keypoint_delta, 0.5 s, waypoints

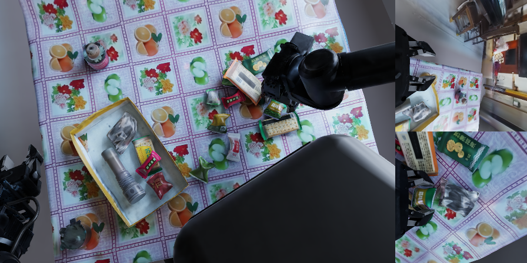R 227 872 258, 21 97 -13, 83 -25 -51, 58. L -389 713 88, -29 67 69, 92 0 39, 50. Camera 890, 0 98 20, 100 0 0

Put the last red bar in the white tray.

R500500500508498495492502505 L500500500505500501496500498
